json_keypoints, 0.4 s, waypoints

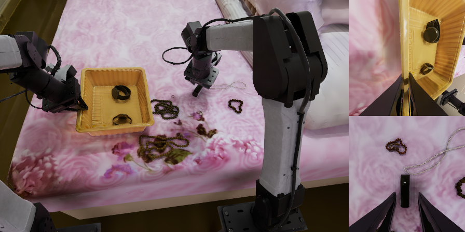R 454 -186 43, 29 -20 -94, -60 -80 -1, 45. L 346 206 79, 18 -39 -90, 7 -91 40, 11. Camera -69 21 561, 59 -14 -79, -14 -99 7
{"right": {"points": [419.3, -162.0, 155.4, 473.4, -160.1, 43.5, 434.5, -212.0, 42.6]}, "left": {"points": [324.3, 252.4, 187.7, 347.3, 191.9, 85.4, 345.2, 220.4, 72.9]}}

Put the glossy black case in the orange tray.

{"right": {"points": [428.2, -158.4, 131.1, 478.6, -157.5, 17.5, 439.5, -208.5, 18.0]}, "left": {"points": [324.2, 252.5, 187.6, 347.2, 193.7, 84.7, 345.3, 218.6, 73.7]}}
